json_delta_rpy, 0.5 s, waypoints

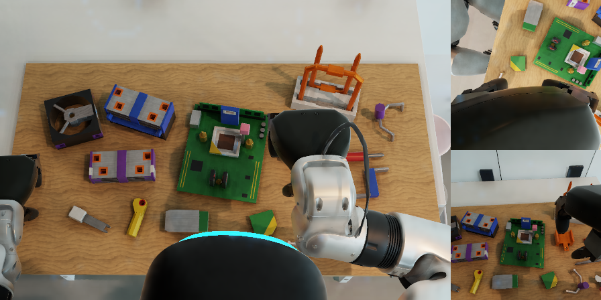R 259 -46 183, -10 24 -96, 93 37 -1, 40, tips -31 59 136, -31 106 128, -56 40 57. L 243 324 20, 3 1 -100, 100 8 3, 33, tips 3 63 132, 5 104 135, 43 42 57. Camera 0 0 859, 38 4 -92, 9 -100 -1

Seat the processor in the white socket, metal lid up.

{"right": {"position": {"x": -27.0, "y": 13.2, "z": -151.1}, "rotation": {"roll": 0.0, "pitch": -0.6, "yaw": 0.1}, "grip": 0.49, "thumb": {"thumb_x": 0.1, "thumb_y": 0.8, "thumb_z": -0.1}, "index": {"index_x": 0.0, "index_y": -0.1, "index_z": 0.0}}, "left": {"position": {"x": 0.0, "y": 0.1, "z": 0.1}, "rotation": {"roll": 0.1, "pitch": 0.0, "yaw": 0.0}, "grip": 0.31, "thumb": {"thumb_x": 0.2, "thumb_y": -0.5, "thumb_z": 0.1}, "index": {"index_x": 0.1, "index_y": 0.8, "index_z": 0.2}}}
